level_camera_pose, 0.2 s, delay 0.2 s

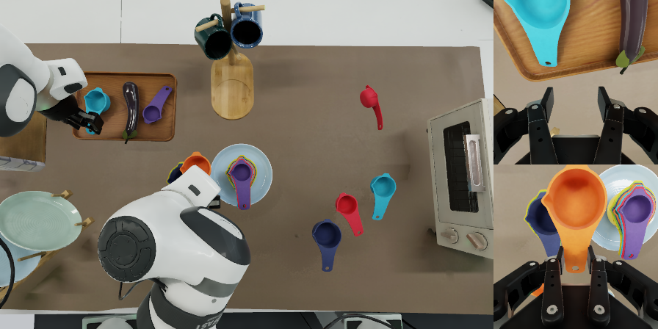R -121 610 -8, 1 99 15, 100 -1 3, 34. L -427 659 174, -6 98 -18, 97 2 -24, 55. Camera 753, 0 99 11, 100 0 0
R470653248501599515600499503034 L393665294494598482597502476055

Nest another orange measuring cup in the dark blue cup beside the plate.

R461656245500599514600499508000 L387667299493597478595500470054
